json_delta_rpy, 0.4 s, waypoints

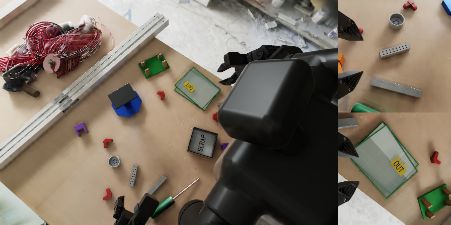R 210 -278 104, 39 18 -90, 70 -70 17, 43. L 187 360 104, 36 -16 -92, -93 -14 -34, 56. Camera 137 185 964, 17 -22 -96, -79 -62 0

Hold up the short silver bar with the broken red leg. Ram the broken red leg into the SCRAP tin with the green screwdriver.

{"right": {"position": {"x": -102.4, "y": 30.5, "z": -49.8}, "rotation": {"roll": 10.8, "pitch": 2.7, "yaw": 15.1}, "grip": 0.41}, "left": {"position": {"x": -124.2, "y": -16.2, "z": -20.7}, "rotation": {"roll": -3.3, "pitch": 5.4, "yaw": -24.5}}}
